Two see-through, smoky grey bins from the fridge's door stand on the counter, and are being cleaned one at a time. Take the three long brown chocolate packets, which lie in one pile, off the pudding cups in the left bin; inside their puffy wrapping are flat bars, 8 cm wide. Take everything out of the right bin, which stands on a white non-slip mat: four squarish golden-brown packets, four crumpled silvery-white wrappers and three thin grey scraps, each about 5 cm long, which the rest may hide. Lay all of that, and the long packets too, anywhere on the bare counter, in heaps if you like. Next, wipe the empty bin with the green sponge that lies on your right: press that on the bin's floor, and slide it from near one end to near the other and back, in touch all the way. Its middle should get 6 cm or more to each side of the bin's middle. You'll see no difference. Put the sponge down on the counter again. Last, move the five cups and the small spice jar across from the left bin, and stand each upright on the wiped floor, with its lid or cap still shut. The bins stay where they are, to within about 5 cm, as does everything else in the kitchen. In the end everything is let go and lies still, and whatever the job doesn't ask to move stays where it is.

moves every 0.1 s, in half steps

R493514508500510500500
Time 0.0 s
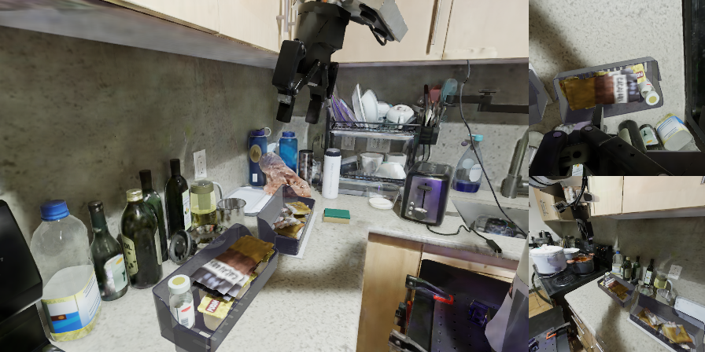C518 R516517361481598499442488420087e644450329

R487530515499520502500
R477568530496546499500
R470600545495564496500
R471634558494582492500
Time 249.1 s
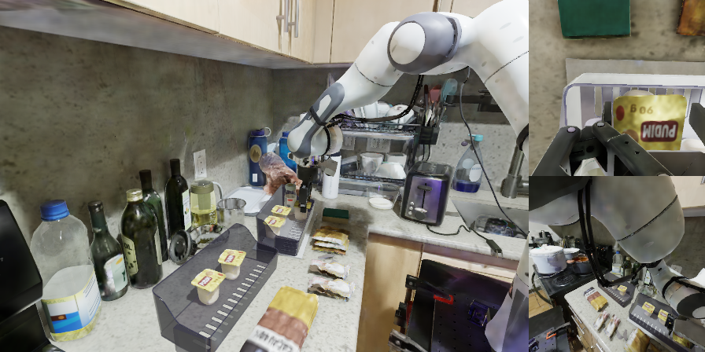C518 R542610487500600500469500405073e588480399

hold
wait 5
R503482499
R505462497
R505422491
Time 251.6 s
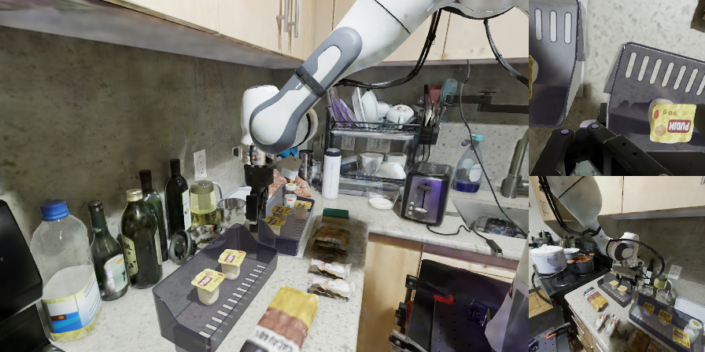C518 R500590415500600498478498403080e586459367

R398528439504504499500
R413530471504504499500
R425530490505504497500
R442526502505504497500
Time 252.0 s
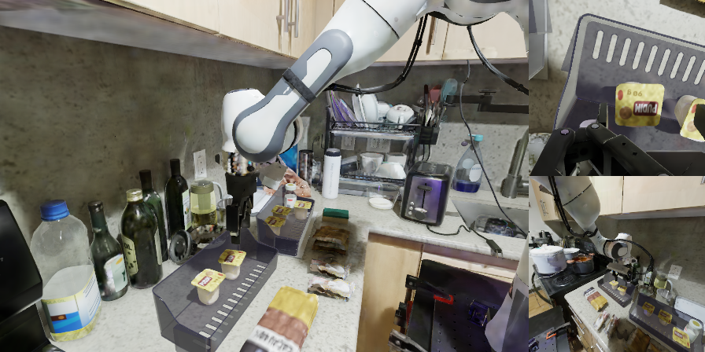C518 R489592404499600498478498402080e581462365

R454520506505504497500
R465514510505504497500
R473512510505504497500
R477510511503504497500
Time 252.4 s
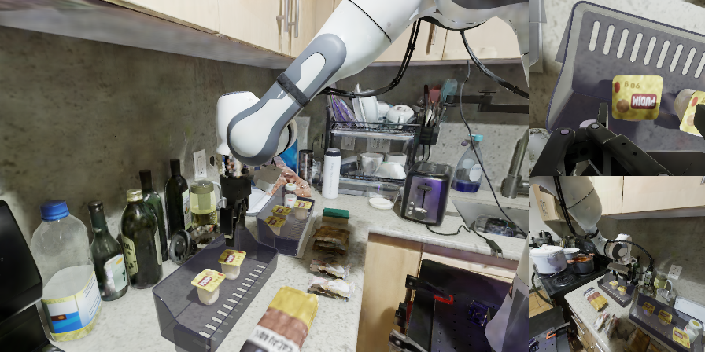C518 R486593403499600498478498403080e579463366

R480510510503504497500
R480510510503504497500
R482510511503504497500
R483510507
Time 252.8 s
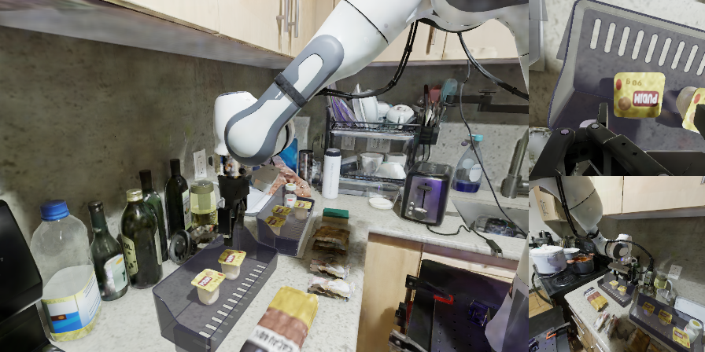C518 R485593404500600499477499403080e578464366

R488508504
R492506504
hold
R501498503
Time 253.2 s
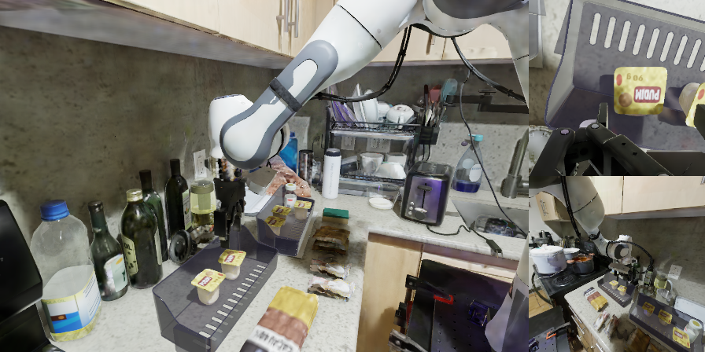C518 R483595405500600499476500403080e576466367

R504496501
R506496502
R506496500
R506496500
R504496499
R504496499
R505496497
R505496497
R505496497
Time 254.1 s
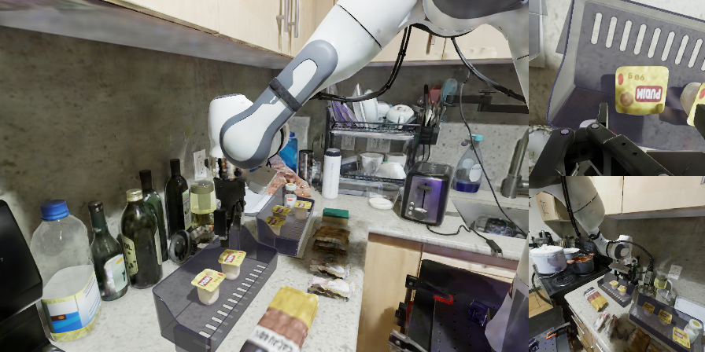C518 R483595405500600500476500403080e576466367

R505498497
R505498497
R505500497
hold
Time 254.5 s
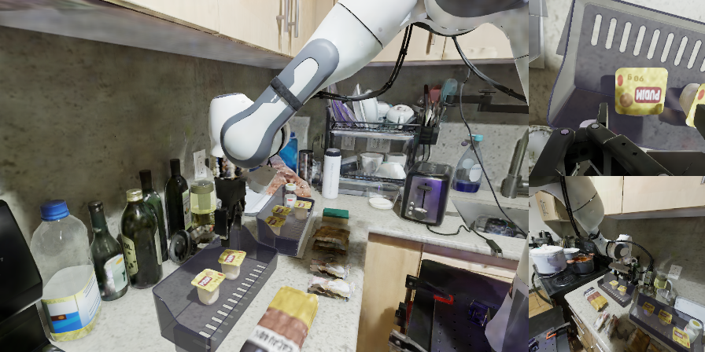C518 R484594405501600500476500403080e577466367

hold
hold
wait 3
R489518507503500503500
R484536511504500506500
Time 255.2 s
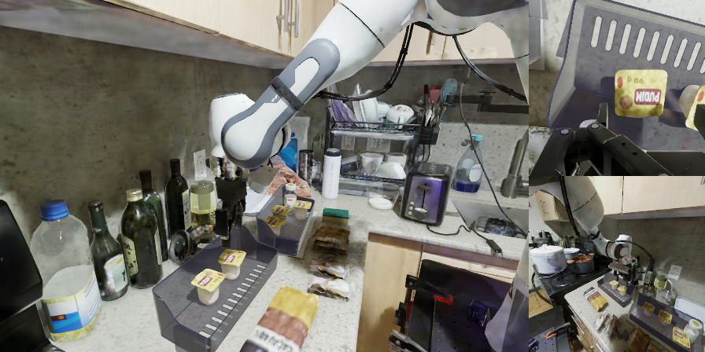C518 R484594405500600500476500403080e576466367

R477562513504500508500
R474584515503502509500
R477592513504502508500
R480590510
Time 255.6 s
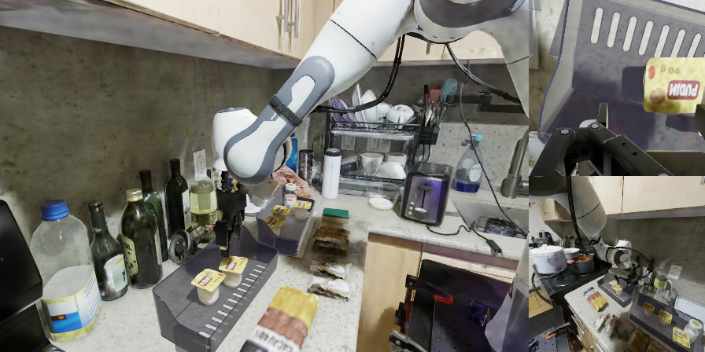C518 R483602406498600501476501403080e574468368

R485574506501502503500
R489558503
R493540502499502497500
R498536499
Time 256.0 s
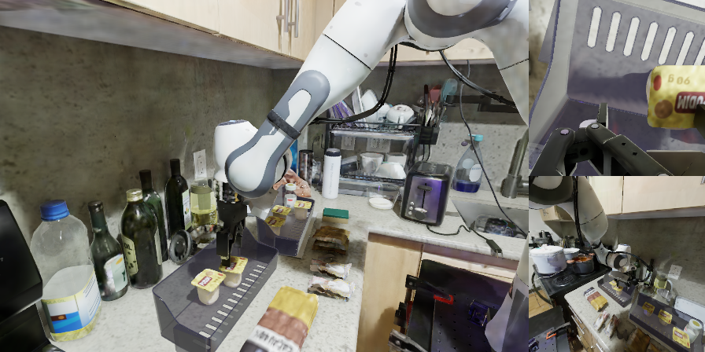C518 R483608405498600501476501403080e571471369

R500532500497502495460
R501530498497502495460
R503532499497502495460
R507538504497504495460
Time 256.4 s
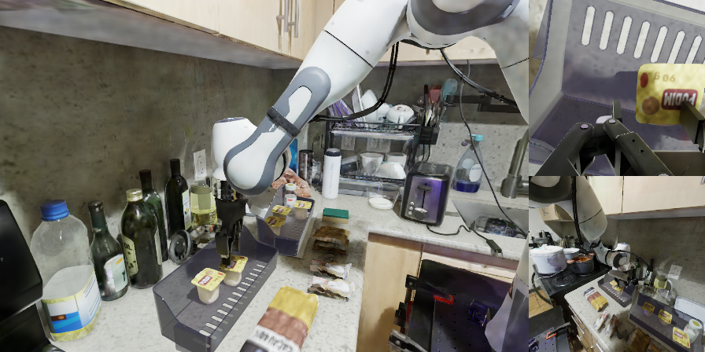C518 R482606404498600501477501403053e572471368

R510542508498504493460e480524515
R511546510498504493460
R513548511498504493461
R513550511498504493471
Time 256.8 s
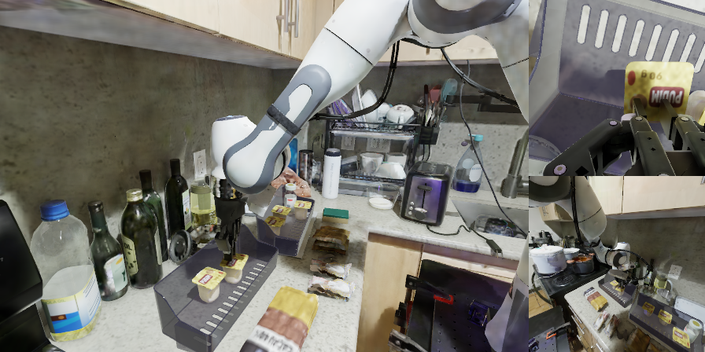C518 R482606404497600501477501403015e572470368

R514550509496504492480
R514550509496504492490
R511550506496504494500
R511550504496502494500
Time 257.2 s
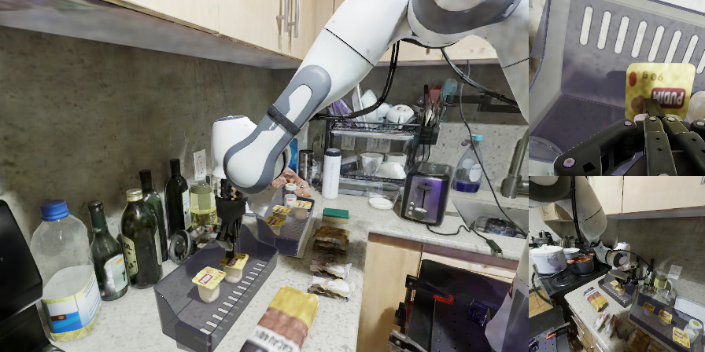C518 R482606405498600502477501403000e572470368

R511550504496502494500
R511530504496502492500
R514510502496502492500
R518476497496502492540
R521444494496500492540
R518432489497496495540
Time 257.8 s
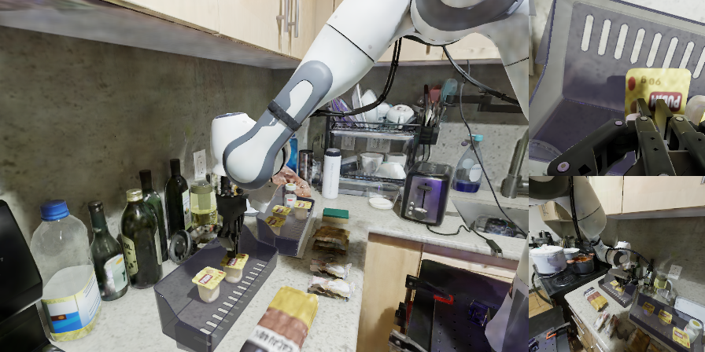C518 R484603404500600501477501403017e573469367

R518430485499494497540
R514448483498492499540
R512466483497492501540
R509486486497492501537
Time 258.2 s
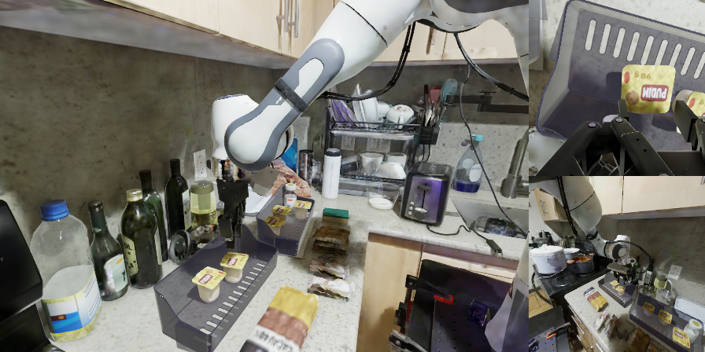C518 R485594403500600501478501402052e578464365

R507496492498494499528
R504500493498496499519
R501502496498496499510
R499500496
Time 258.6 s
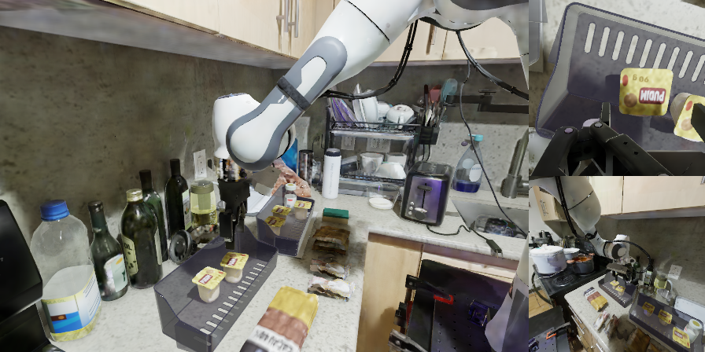C518 R486594403500600501479501402076e578464365

hold
hold
hold
hold
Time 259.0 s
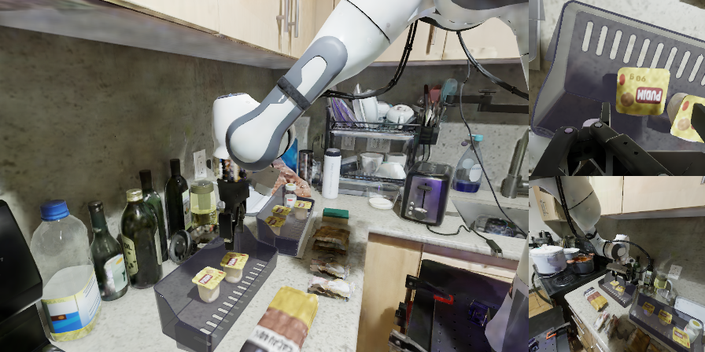C518 R486594402500600501481501402076e578464365

hold
hold
hold
hold
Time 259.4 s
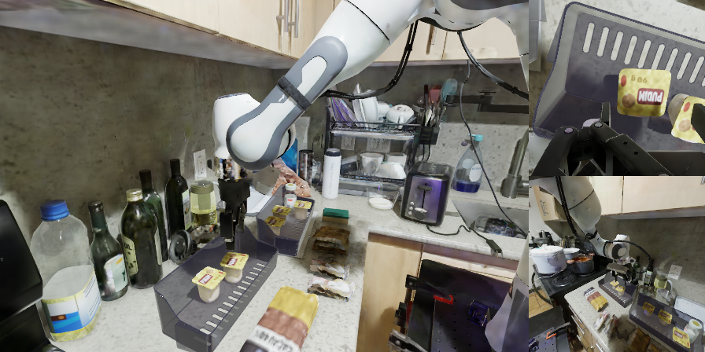C518 R486594402500600500481501402076e579464365

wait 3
R499512502501504504500
R501524504502508507500
R503550503503510509500
R503572503503512509500
R501582503502512507500
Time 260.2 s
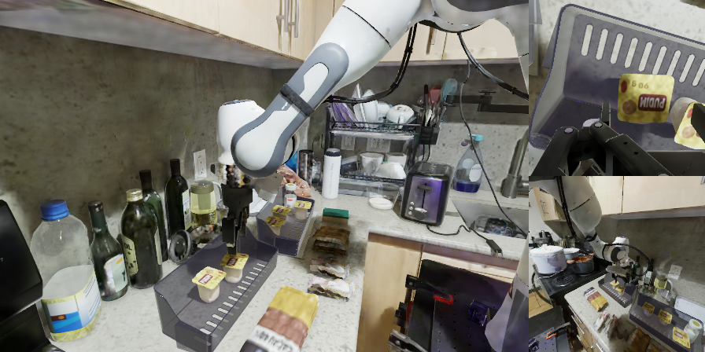C518 R487599402498600501479500402076e578465366

R499584504502510507500
R494574506503508505500
R493566508501508503500
R488550511502506501500
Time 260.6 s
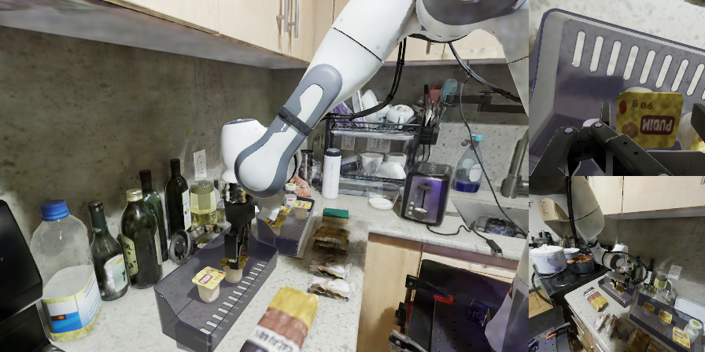C518 R488608401499600500478500402076e574468368

R482538515501506498500
R475528519503506499500
R475522519501506498500
R482520515501506498500
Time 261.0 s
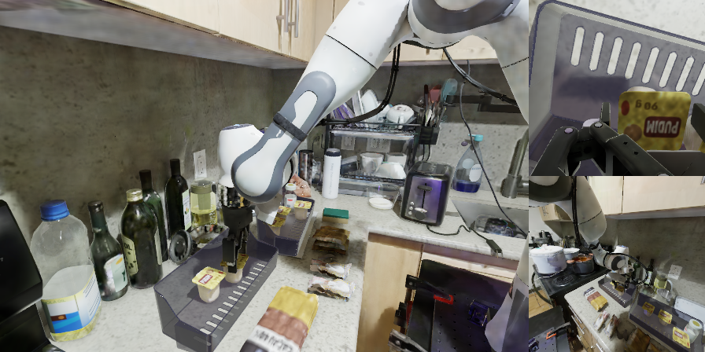C518 R487610402499600500478499402076e572470369

R487518513501506498500
R492516510501506498500
R495516509501506498500
R495514509501506498460
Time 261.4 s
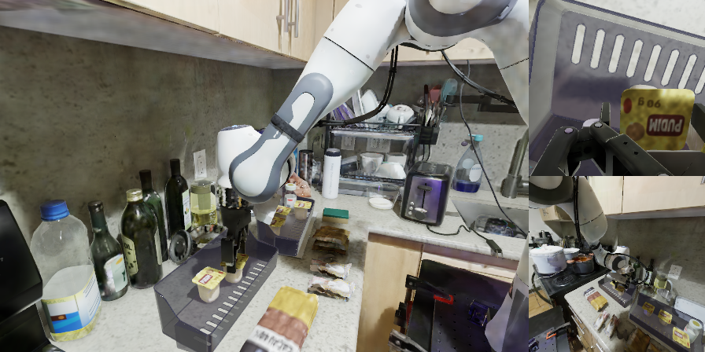C518 R486611402500600499477499403074e571471370

R496514507501506498460
R494510504503504499460
R496506501503502499460
R498506499503500499460
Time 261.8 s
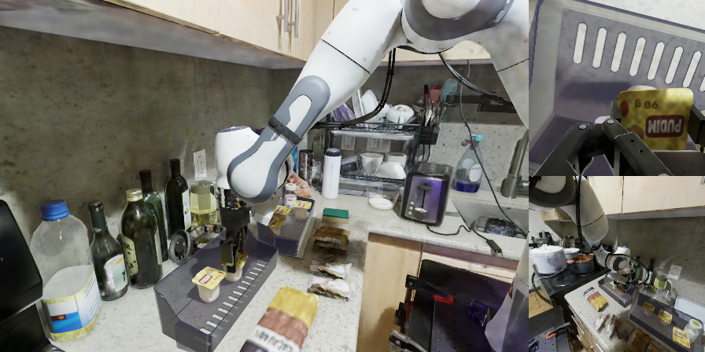C518 R486612403500600500475500403059e571472370

R501506498503500499460
R501506498500500500460
R501506498
R501506498
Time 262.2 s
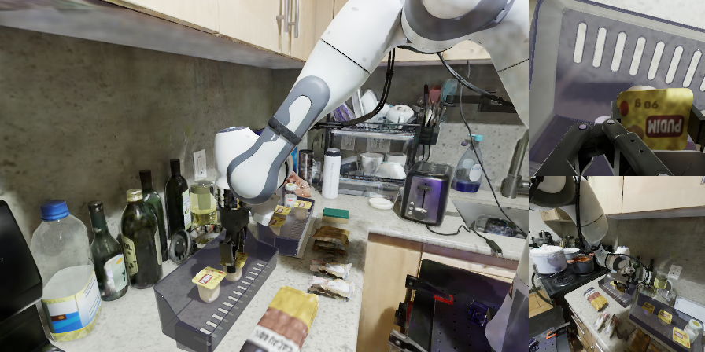C518 R485612403500600500475500403059e571472369

R501506498
R501506498
R501506498
R501506498
R501506498
R501506498
R501506498
R501506498
R501506498
R501506498
R505486497
R508468496
R513422494499500497490
R518378491
R521342494
R525322495498500499490
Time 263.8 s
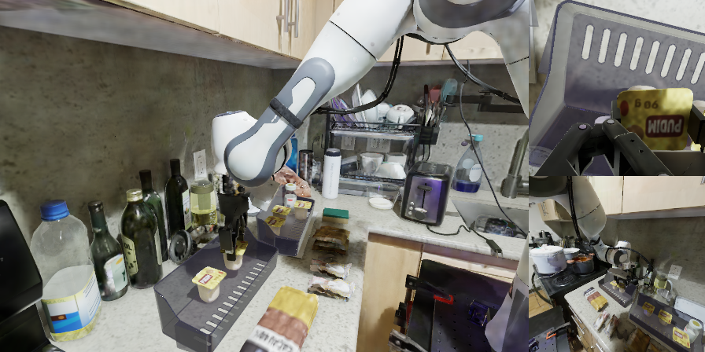C518 R486600404502600500475501403059e575468367

R546348513
R567382533497502503490
R598426566498504506490
R622458591498502508490
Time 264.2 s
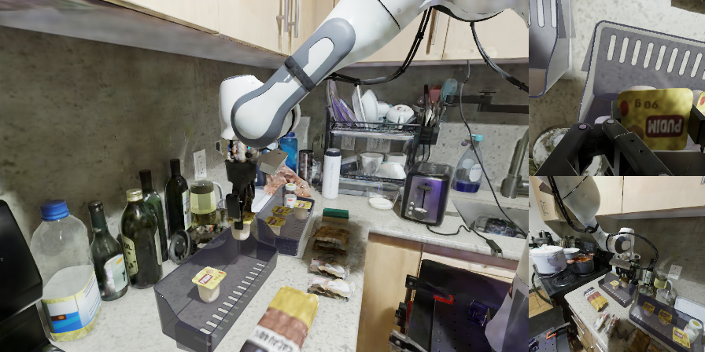C518 R493585412503600502472502404059e584460365

R640476601498502508490
R641480603499502510490
R640480601499502510490
R636480599499500510490
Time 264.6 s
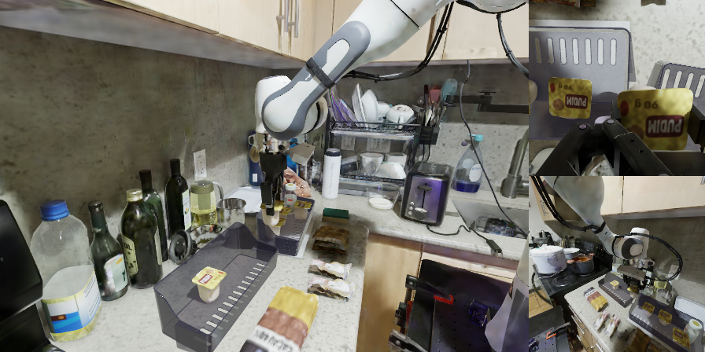C518 R513584431504600501468503405059e592457368

R621482605497500509490
R608484613498498508490
R581488611498496508490
R559490608498496508490
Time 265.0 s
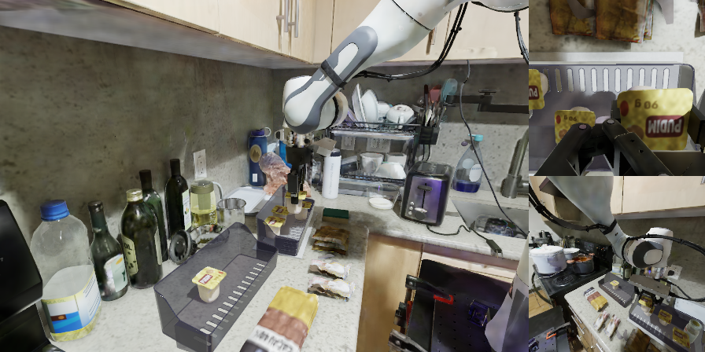C518 R530584449503600501466502406059e596457372

R533496597498494508490
R521504589496494507490
R509520575498494508490
R502532566499494508490
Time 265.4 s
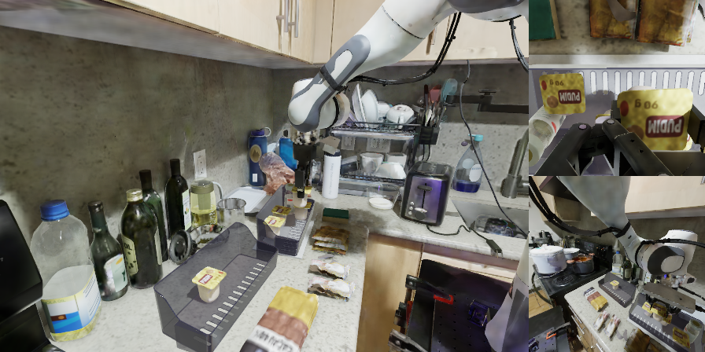C518 R536586462503600502467502406059e595460378

R491544547501494509490
R482552536503494511490
R479558527504496512490
R479562520504496512490
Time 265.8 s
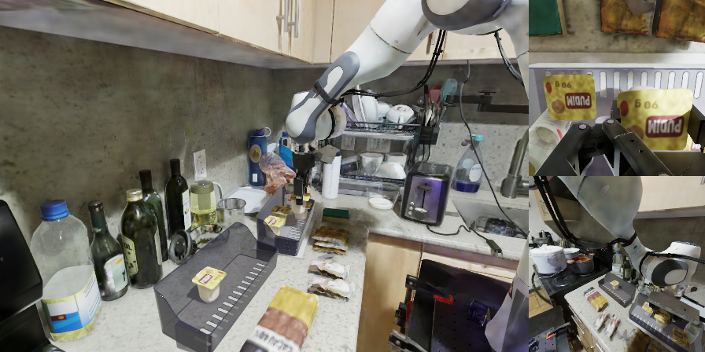C518 R535595467502600503467503406059e591465383

R482566517504496512490
R482568515504496512490
R484560510501496509490
R488552504499496508490
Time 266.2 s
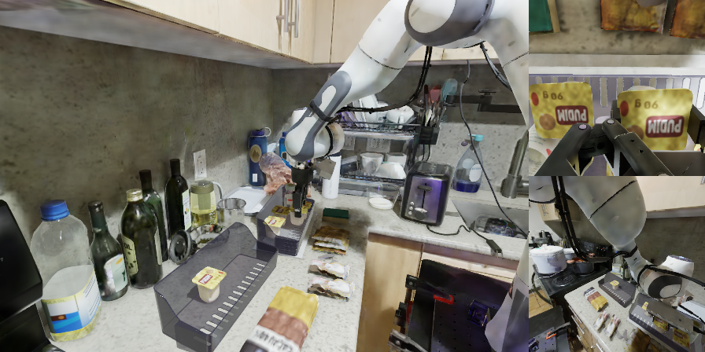C518 R535606468502600504467504406059e587470387

R489536501498496508490
R492522498498496508490
R494508494496496507490
R497502491494496506490
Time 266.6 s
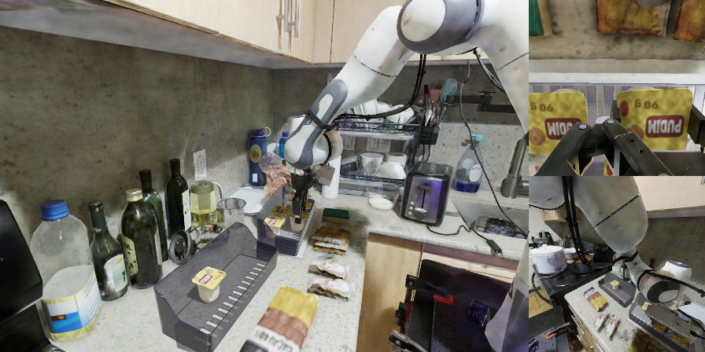C518 R535611467502600503467504406059e585472389

R497504489494496506490
R500504487492496506490
R500504487492496506490
R500504487492496504490
R500504487492496504490
R500504487494496504490
R500504487494496504514
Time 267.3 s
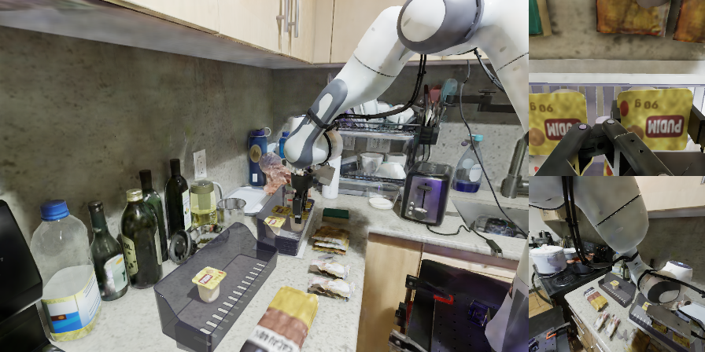C518 R535611467502600502467503405059e586473389

R500504487494496504513
R500504487495498503513
R498500493497498503507
R498492499
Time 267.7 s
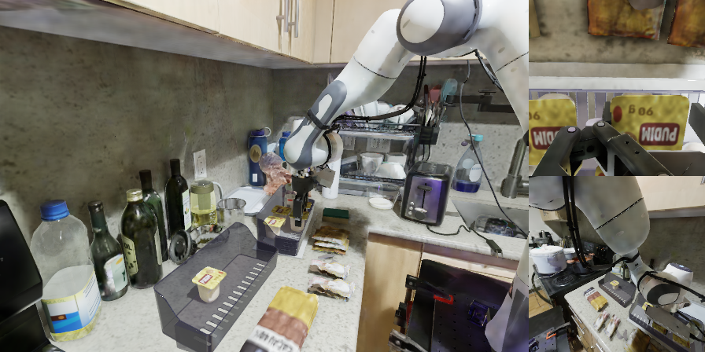C518 R535613465501600499469499405072e586473390

R499488502
R501488504
R499488504
R499488502
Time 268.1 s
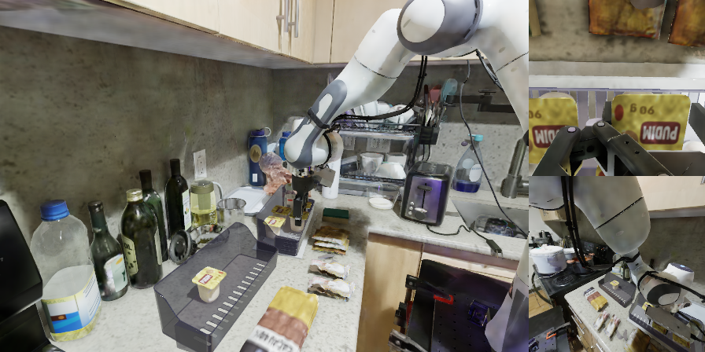C518 R535612465500600499469499405072e586473390

R499490502
R500494500
R503498497
R503502497
